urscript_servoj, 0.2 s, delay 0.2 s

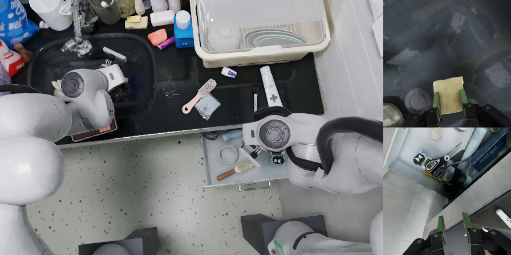R joints -3 8 5 -157 -76 161 -58, 380 -289 27, 19 -30 -94, 72 69 -7, 33. L joints 10 44 -13 -120 -3 184 33, 637 247 -44, 34 -15 -93, -45 -89 -2, 34. Camera 225 14 990, 20 -2 -98, -11 -99 0
servoj([-0.0552, 0.1440, 0.0802, -2.7353, -1.3351, 2.8156, -1.0071]) # right
rq_move(158) # right
servoj([0.1794, 0.7730, -0.2348, -2.1019, -0.0557, 3.2143, 0.5840]) # left
rq_move(156) # left

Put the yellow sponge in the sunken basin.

servoj([-0.0812, 0.1191, 0.0861, -2.7096, -1.2681, 2.8941, -1.2907]) # right
rq_move(157) # right
servoj([0.1596, 0.9034, -0.2199, -2.0033, -0.0444, 3.2486, 0.5895]) # left
rq_move(255) # left
